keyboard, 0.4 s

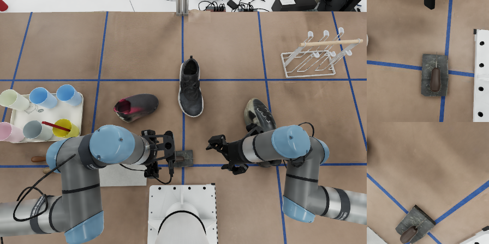R 119 731 74, -46 89 -3, 62 29 -73, 88. L -85 698 77, 19 98 3, 11 1 -99, 88. Camera 859, 1 96 27, 100 -1 0

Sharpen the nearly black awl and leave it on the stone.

R> x1 L> w1 x1
